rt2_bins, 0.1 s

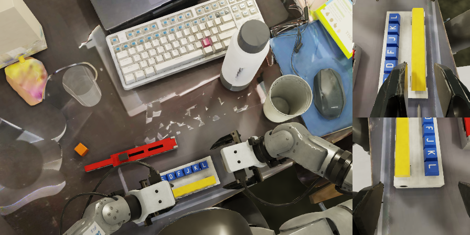R 161 -91 45, -2 72 -69, 100 1 -1, 79. L 137 26 53, 2 -75 -66, -100 -3 1, 28. Camera 108 26 984, 19 -6 -98, -30 -95 0

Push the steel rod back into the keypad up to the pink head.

0 128 130 125 130 128 129 1 128 138 128 130 128 128 164
